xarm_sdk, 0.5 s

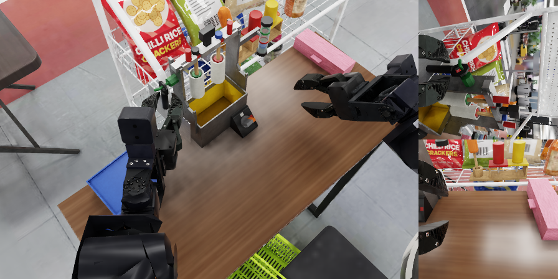R 416 -168 101, 71 0 -71, -71 -1 -71, 43. L 557 107 198, 69 -67 -26, -70 -72 0, 25. Camera 178 310 774, 38 -31 -87, -65 -76 -1
right.set_servo_cartesian([416.0, -168.4, 101.3, -135.0, -0.1, -89.6])
right.set_gripper_position(388)
left.set_servo_cartesian([557.2, 106.7, 198.0, -179.5, -75.1, -44.6])
left.set_gripper_position(229)

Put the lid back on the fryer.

right.set_servo_cartesian([416.2, -168.4, 101.5, -134.9, -0.2, -89.6])
right.set_gripper_position(395)
left.set_servo_cartesian([557.3, 106.7, 197.5, -179.3, -75.0, -45.2])
left.set_gripper_position(0)
